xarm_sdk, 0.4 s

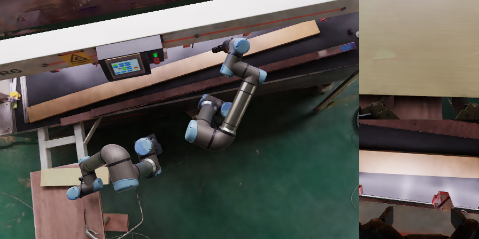R 366 -375 393, 47 -1 -88, 3 100 0, 88. L -109 770 9, 0 -1 -100, -34 -94 0, 88. Camera -140 110 1701, 14 -6 -99, -38 -92 0
right.set_servo_cartesian([365.9, -375.0, 393.0, 179.9, 27.8, 178.2])
right.set_gripper_position(850)
left.set_servo_cartesian([-108.6, 769.7, 9.2, 179.8, -0.3, -19.6])
left.set_gripper_position(850)

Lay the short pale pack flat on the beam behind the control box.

left.set_servo_cartesian([-89.4, 758.6, 10.3, 179.9, -0.3, -15.8])
